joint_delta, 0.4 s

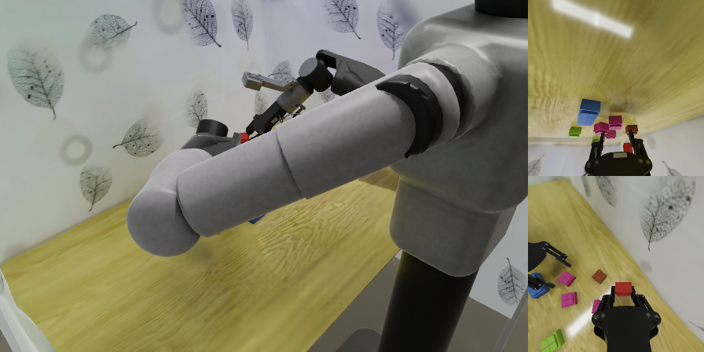R joints 35 18 -24 -73 -13 36 55, 583 -68 84, 43 55 -72, 84 -53 11, 31. L joints -54 43 77 -90 129 -37 16, 472 57 47, 33 -55 -77, 86 50 1, 52. Camera -182 620 632, 60 -59 -54, -70 -71 0

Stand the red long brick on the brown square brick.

R499494520502521550517495 L500500500500500500500499
